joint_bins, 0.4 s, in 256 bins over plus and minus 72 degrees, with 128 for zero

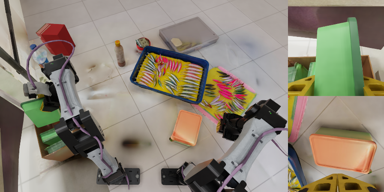R joints -47 78 74 -83 -16 59, 185 -285 199, 23 15 -96, -94 29 -18, 0. L joints 28 111 107 -86 -60 -90, 254 445 268, -40 77 -50, 89 46 1, 36. Camera -4 33 854, 46 0 -89, 1 -100 0

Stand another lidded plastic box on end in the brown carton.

128 128 128 128 128 128 0 131 126 124 135 132 134 44
